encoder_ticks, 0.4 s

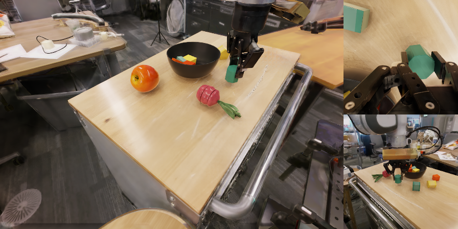R joints -9 1 2 -138 -1 139 -57, 485 -58 47, 0 0 -100, -76 65 0, 38. Camera 352 387 299, 46 -54 -70, -78 -63 -3
1946,2065,2074,481,2040,3628,1405,38

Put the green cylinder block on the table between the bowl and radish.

1941,2075,2071,461,2042,3662,1384,0
